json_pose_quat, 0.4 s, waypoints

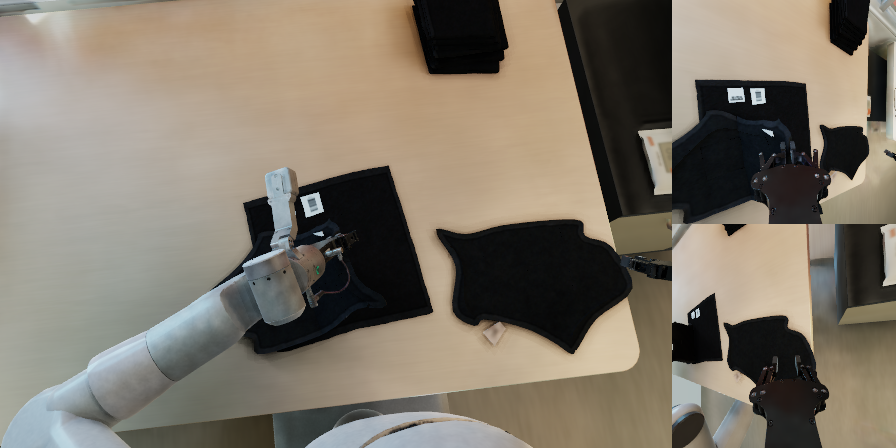R 297 -499 99, 45 42 -79, 1 -88 -47, 32. L 381 37 132, 41 -34 -85, 11 -90 41, 9. Camera 170 56 1032, 26 -3 -97, -10 -100 0
{"right": {"position": [0.297, -0.499, 0.099], "rotation": [0.235, -0.944, 0.052, -0.224], "gripper": 0.032}, "left": {"position": [0.381, 0.037, 0.132], "rotation": [0.196, 0.956, 0.096, 0.195], "gripper": 0.009}}

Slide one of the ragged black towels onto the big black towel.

{"left": {"position": [0.403, -0.046, 0.092], "rotation": [0.205, 0.954, 0.099, 0.195], "gripper": 0.000}}
